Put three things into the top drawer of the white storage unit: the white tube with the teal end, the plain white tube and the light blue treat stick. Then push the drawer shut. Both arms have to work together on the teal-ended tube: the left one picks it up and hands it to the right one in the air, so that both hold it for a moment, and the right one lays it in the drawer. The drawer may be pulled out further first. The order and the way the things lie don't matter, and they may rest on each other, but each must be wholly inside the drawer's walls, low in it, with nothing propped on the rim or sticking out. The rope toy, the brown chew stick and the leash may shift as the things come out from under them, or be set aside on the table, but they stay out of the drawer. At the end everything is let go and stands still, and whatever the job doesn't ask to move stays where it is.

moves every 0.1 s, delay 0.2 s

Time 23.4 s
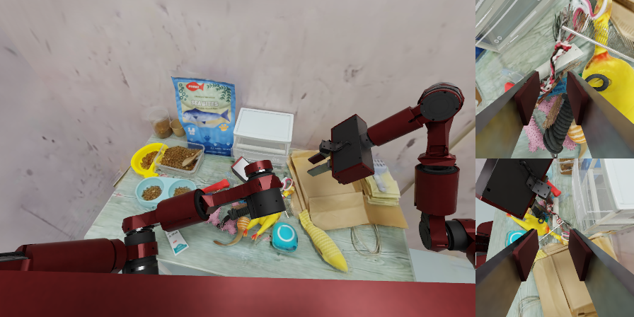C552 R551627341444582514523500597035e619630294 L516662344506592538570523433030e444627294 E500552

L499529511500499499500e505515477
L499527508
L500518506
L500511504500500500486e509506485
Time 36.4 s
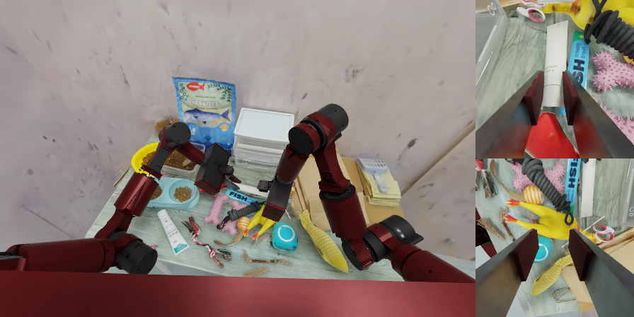C552 R525648324492599508535495593035e573632287 L499672355568572486480500402019e427635292 E500552

L495443496
L501440498501502499490
L507443504
L511447509
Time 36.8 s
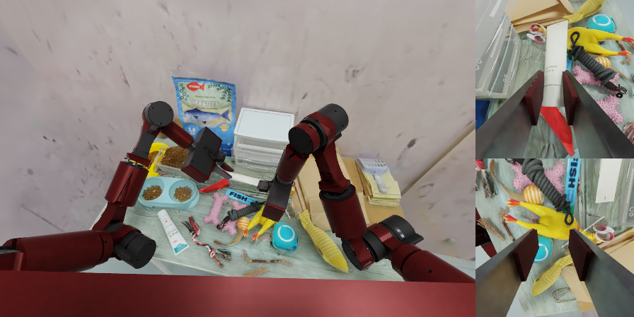C552 R525648324492599508535495593035e573632287 L494651354567573485478499402019e427631297 E500552

L516462520
L519478529
L521489535
L522494537
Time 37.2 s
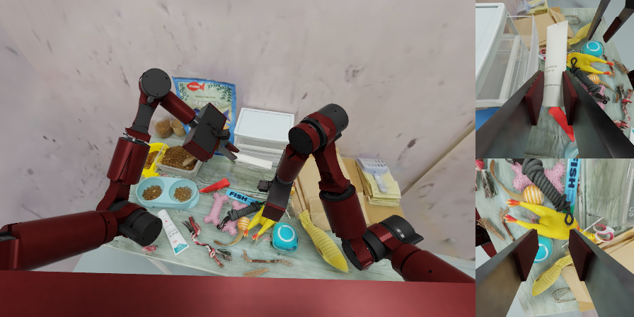C552 R525648324492599508535495593035e573632287 L500633360567572484478500403019e431620306 E500552

L516497527
L509497518
L505498508
L501497503
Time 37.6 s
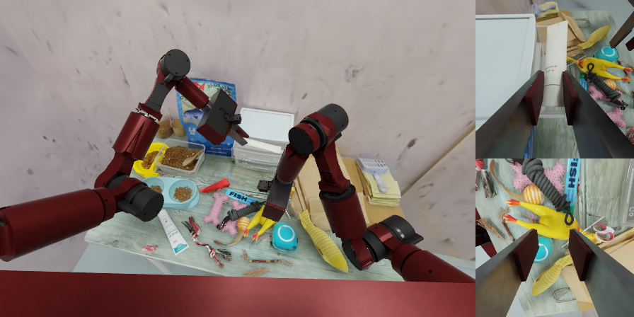C552 R525648324492599508535495593035e573632287 L507632372567572485477500403019e434608315 E500552

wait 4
L501501500
L501502499500498501490
L502507499500496502490
L502512498500494503490
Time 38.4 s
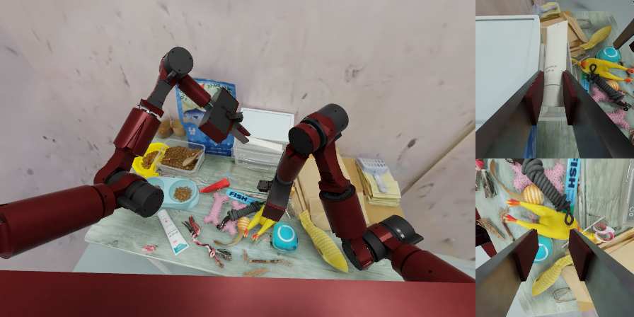C552 R525648324492599508535495593035e573632287 L508632373567572485477500403019e434606316 E500552

L501519498500496502490
L500524499
L500521500499499500514
L500516500499499500511
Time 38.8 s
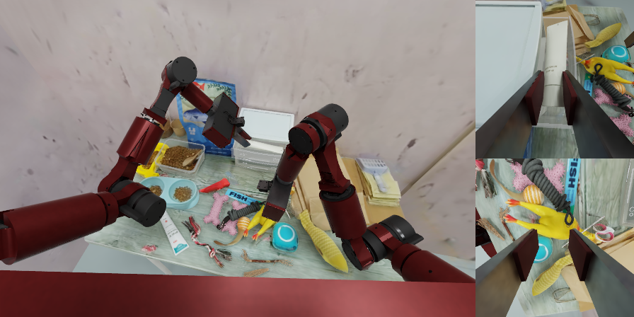C552 R525648324492599508535495593035e573632287 L509636373567574489484501401019e435610313 E500552

R496501502 L500508499
R492503504500501499500 L499502499
R482507510499502498500 L496496500
R474510514499503498500 L494493500
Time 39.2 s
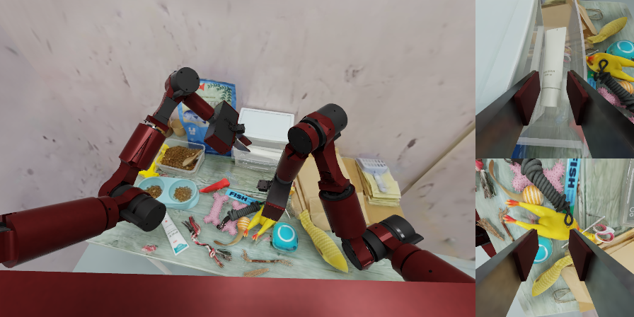C552 R525648325492599508536496593035e572632288 L509643373567574489484499401030e434613311 E500552

R464515519498504497500 L485484501
R457519522498504496500 L477476502
R456521523498504496500 L468470501500501499500
R458522524498504497500 L462468498500502498500
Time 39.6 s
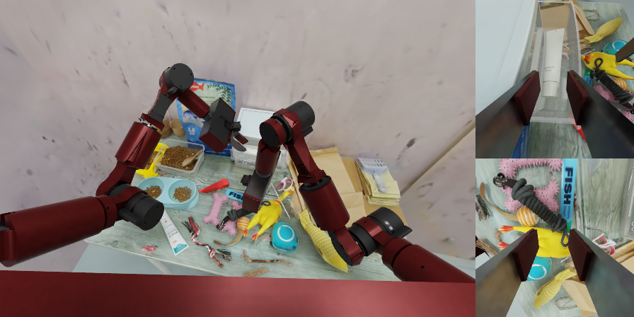C552 R513654332497600505541497591035e565627289 L505639372566574489484499401030e432613312 E500552

R471525520499502498500 L460470496500503497500
R483528517 L460472494500504497500
R492523511 L473481496500502498500
R496515507 L486490499500501499500
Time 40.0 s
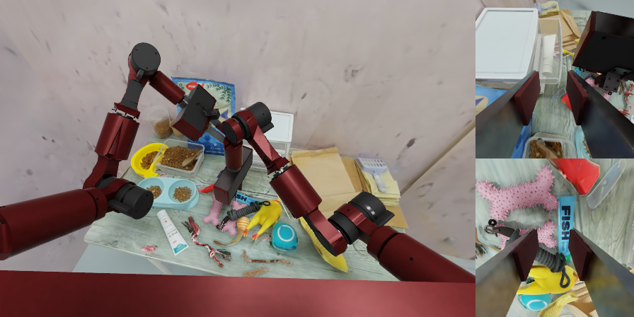C552 R498665341500600503545497589035e554618292 L489626372568572486480499402030e425611315 E500552

R499507503 L495496499
Re495499497
Re495499497
hold
